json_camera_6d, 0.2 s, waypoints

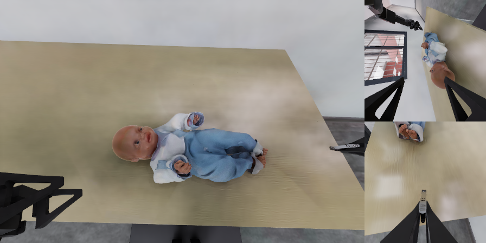R 506 86 431, -68 23 70, 18 -87 46, 9. L -210 124 252, 89 -20 41, -22 60 77, 85. Base. Camera 465, 1 -50 -87
{"right": {"position": [0.506, 0.086, 0.431], "rotation": [-0.715, -0.438, -0.546, 0.178, -0.868, 0.463], "gripper": 0.009}, "left": {"position": [-0.210, 0.124, 0.252], "rotation": [0.403, 0.774, -0.489, -0.219, 0.600, 0.770], "gripper": 0.085}, "base": [0.000, 0.000, 0.000]}

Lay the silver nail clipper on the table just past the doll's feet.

{"right": {"position": [0.477, 0.091, 0.424], "rotation": [-0.707, -0.461, -0.536, 0.185, -0.852, 0.489], "gripper": 0.004}, "left": {"position": [-0.210, 0.124, 0.252], "rotation": [0.402, 0.775, -0.488, -0.217, 0.599, 0.771], "gripper": 0.086}, "base": [0.000, 0.000, 0.001]}
